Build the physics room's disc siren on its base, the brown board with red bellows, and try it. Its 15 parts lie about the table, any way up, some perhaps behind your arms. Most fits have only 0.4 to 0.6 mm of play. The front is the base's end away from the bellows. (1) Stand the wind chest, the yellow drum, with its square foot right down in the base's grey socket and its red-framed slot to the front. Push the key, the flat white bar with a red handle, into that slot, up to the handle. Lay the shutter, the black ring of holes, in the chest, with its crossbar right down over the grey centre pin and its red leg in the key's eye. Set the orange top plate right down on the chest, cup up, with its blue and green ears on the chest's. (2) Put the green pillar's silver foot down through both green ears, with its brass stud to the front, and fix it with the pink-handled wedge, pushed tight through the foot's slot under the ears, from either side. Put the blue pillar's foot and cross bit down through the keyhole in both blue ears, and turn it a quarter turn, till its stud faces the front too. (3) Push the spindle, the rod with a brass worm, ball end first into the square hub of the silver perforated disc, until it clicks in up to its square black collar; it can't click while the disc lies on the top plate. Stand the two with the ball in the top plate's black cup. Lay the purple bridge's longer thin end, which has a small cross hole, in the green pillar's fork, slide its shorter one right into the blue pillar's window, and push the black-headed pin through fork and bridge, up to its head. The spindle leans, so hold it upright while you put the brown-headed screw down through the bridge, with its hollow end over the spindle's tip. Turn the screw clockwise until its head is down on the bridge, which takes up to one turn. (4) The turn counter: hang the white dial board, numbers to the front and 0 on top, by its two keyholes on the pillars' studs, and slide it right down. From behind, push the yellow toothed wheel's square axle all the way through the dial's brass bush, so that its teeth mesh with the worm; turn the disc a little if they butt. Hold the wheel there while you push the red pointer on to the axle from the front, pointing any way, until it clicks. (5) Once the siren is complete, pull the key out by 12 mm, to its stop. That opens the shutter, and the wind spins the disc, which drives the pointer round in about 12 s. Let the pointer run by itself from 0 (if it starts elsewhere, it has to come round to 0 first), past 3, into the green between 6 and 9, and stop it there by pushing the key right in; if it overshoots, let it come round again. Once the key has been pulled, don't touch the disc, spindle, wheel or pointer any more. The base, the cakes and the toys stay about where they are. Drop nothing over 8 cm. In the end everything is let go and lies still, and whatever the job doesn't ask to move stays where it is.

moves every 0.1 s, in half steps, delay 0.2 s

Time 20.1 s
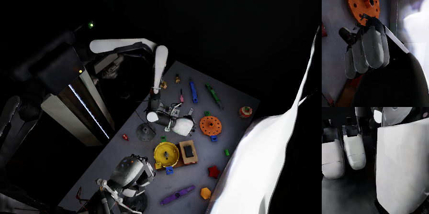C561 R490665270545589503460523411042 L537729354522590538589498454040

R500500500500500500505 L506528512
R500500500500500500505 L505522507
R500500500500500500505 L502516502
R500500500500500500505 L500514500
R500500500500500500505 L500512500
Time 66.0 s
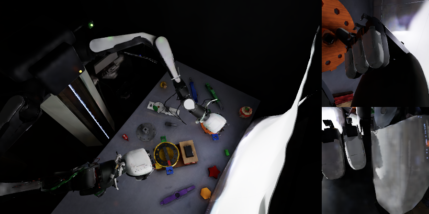C561 R480685284497599513404501473019 L574724351515597520579500439025

hold
R500500482 L488490489498500502490
R498498463 L478480481495500503490
R498496438 L461470466489498504490
R496496421 L449466462489496504490
R496498427 L452470466491498502490
R496498427 L449476462491498502490
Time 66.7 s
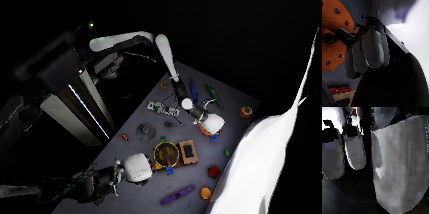C561 R480684276497599513404501471019 L568719346514598516580499440025

R497498425 L443478460491498502490
R498496421 L439478455491498502490
R497498434 L435480452493500503490
R498498446 L433482454495500503490
R500498455 L431484451495500503490
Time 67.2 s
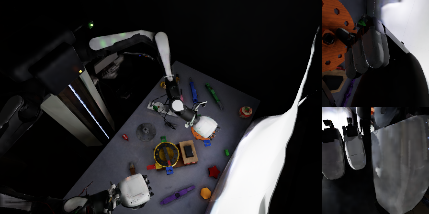C561 R478683258497599513404501472019 L555712337513599510582496442025

R500498475 L428484448
R500500490 L425482450498500502490
L425480450
L425478452
L425476452
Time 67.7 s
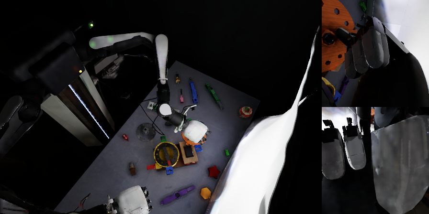C561 R478683253497599513404501473019 L542708329512599509583495444025

L424476454500502500490
L425484450504500499490
L422492445
L419496440506502499490
L425504442506504499490
